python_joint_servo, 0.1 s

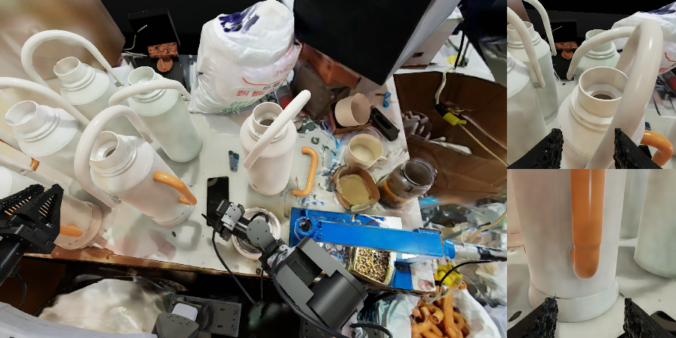R joints 48 116 37 78 -19 0, 276 200 117, 39 92 -3, 92 -39 0, 44. L joints 80 76 106 -81 70 48, 193 385 440, 96 6 -28, 7 -100 2, 35. Camera 102 11 781, 43 10 -90, 12 -99 -6
right.servo_j([0.845, 2.025, 0.644, 1.359, -0.336, 0.005])
right.gripper.move(0.044)
left.servo_j([1.403, 1.332, 1.850, -1.408, 1.213, 0.837])
left.gripper.move(0.035)

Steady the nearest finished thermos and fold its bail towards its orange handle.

right.servo_j([0.845, 2.025, 0.637, 1.382, -0.347, 0.011])
right.gripper.move(0.045)
left.gripper.move(0.036)
